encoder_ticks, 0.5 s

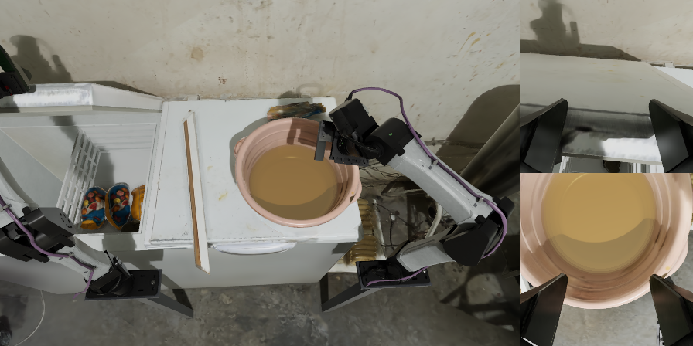R joints 39 84 88 -63 17 42, 275 -209 607, 57 9 -82, -8 -98 -16, 87. L joints 34 94 122 -47 28 9, 400 578 808, 95 8 -30, 8 -100 1, 86. Camera -172 21 1338, 48 -3 -88, -4 -100 1
2494,2999,3048,1331,2241,2527,87,2431,3122,3430,1514,2363,2146,86

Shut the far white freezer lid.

2494,2999,3048,1331,2241,2527,87,2420,3164,3462,1547,2349,2134,87
